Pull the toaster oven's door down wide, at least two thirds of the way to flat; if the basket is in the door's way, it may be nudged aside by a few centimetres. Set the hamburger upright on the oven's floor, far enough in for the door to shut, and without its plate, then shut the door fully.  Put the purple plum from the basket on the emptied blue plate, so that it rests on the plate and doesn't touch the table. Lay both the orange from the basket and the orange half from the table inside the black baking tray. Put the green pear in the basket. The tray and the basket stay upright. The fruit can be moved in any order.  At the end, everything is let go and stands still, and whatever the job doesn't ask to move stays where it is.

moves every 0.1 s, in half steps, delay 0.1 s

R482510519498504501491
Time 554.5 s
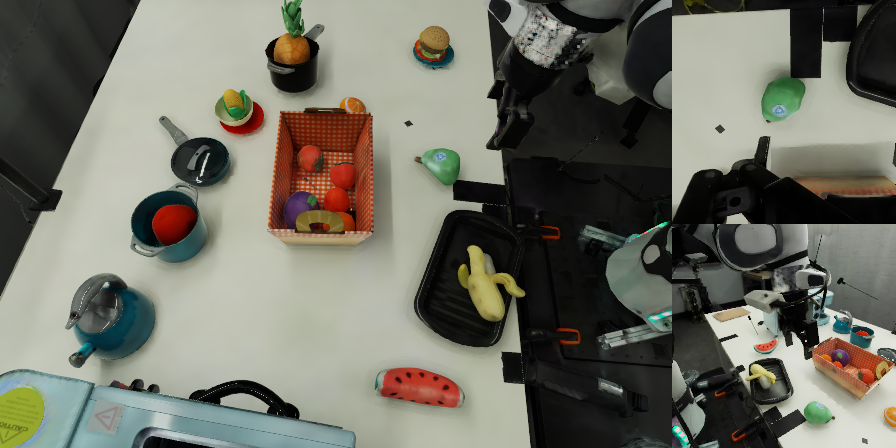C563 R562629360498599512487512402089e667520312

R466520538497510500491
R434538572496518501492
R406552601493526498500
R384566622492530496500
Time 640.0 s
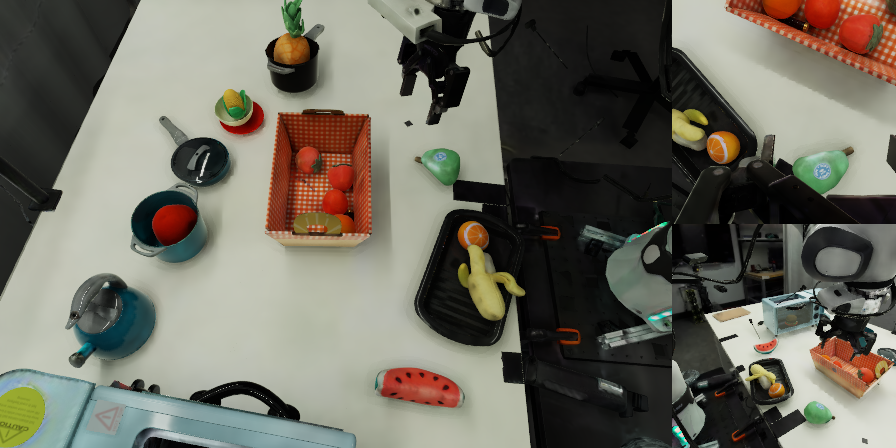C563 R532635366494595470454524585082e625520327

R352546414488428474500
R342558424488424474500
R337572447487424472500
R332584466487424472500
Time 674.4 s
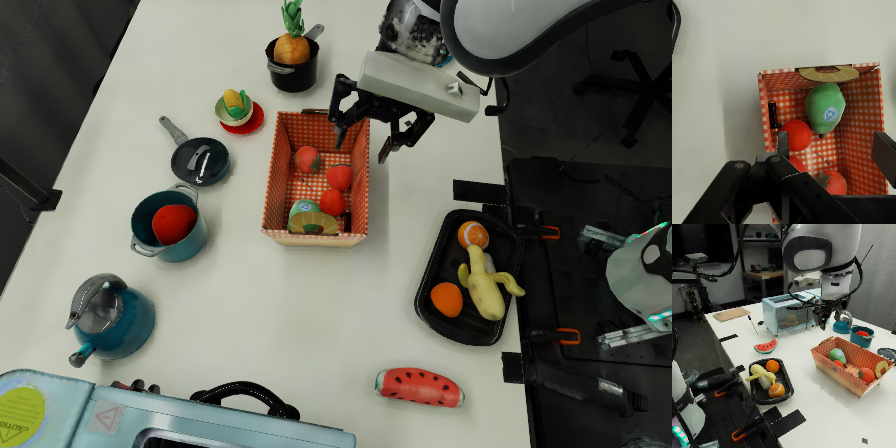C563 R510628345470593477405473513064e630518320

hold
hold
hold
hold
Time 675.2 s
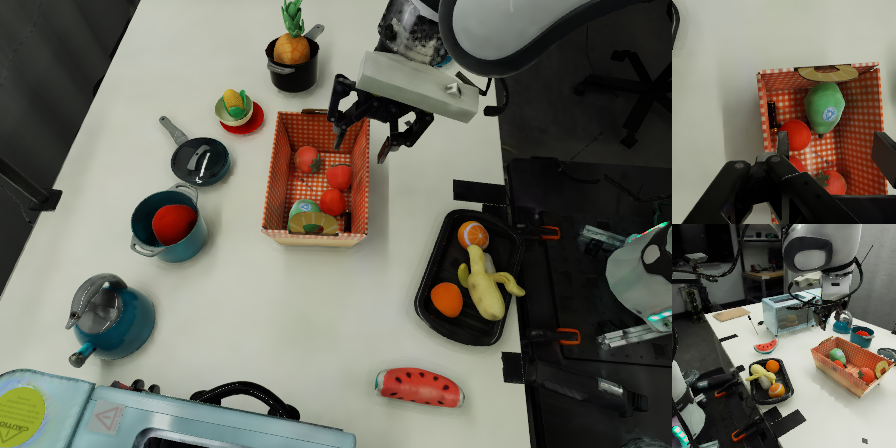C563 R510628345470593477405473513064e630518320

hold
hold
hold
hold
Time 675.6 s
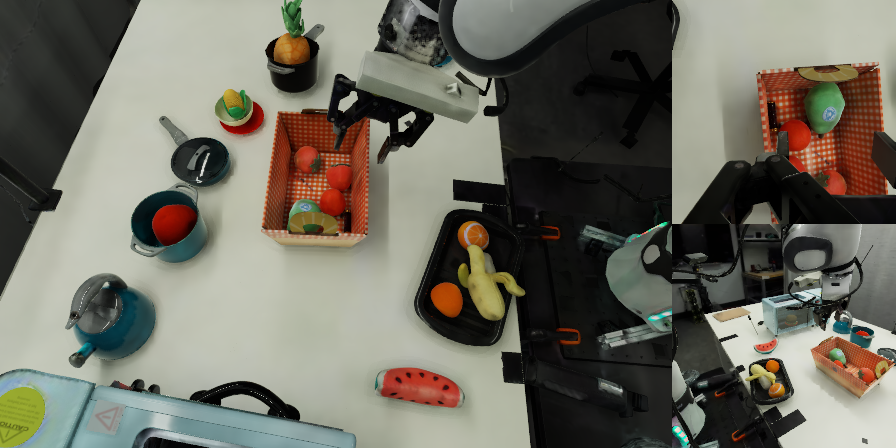C563 R510628345470593477405473513064e630518320

done
